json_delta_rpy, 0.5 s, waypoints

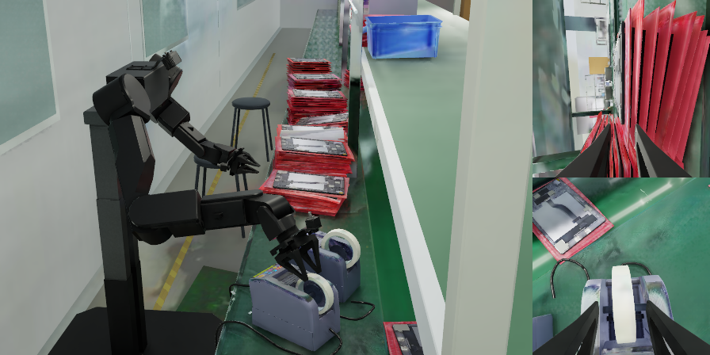R 531 -522 168, 55 -41 -73, -60 -80 -1, 47. L 309 350 114, 92 -34 -19, -19 4 -98, 23. Camera 544 -1771 857, -9 94 -34, 100 9 0

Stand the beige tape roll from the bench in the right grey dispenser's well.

{"right": {"position": {"x": -45.8, "y": 32.8, "z": 74.3}, "rotation": {"roll": -1.7, "pitch": -1.3, "yaw": 1.2}, "grip": 0.60}, "left": {"position": {"x": 0.3, "y": 0.3, "z": 0.2}, "grip": 0.24}}
